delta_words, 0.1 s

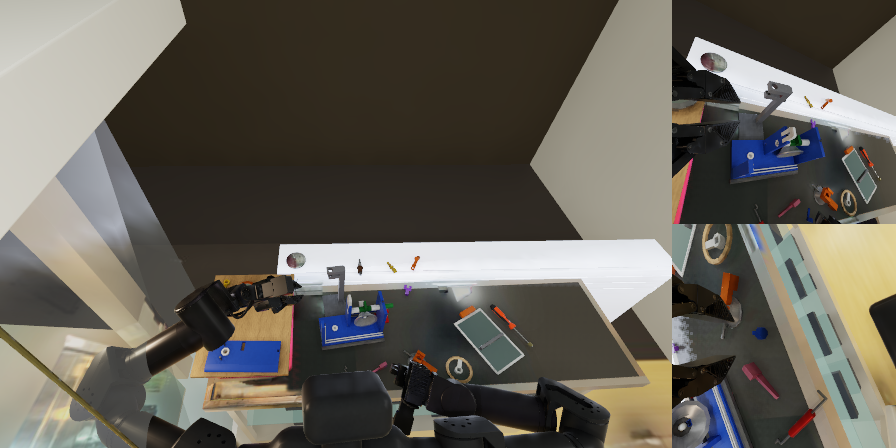R 237 1098 387, 8 88 47, -95 -8 31, 43. L -104 893 548, 54 69 49, 23 44 -87, 22. Camera 1179, 1 73 68, 100 -2 0

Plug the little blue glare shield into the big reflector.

R left 12 down 22 near 40 cw 2 tipright 5 open 1 L right 0 tipaway 0 open 1
